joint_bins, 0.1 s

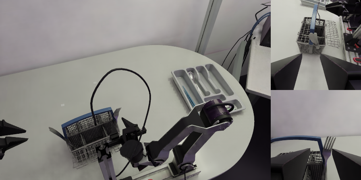R joints 81 78 15 49 73 20, 206 -84 198, 99 12 -8, 11 -99 -10, 44. L joints 25 84 71 -92 46 107, 234 251 248, 14 -71 -69, -98 -20 1, 39. Camera -213 -5 867, 62 -23 -75, -34 -94 0

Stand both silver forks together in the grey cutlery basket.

128 129 128 129 128 128 127 128 128 128 128 128 128 115
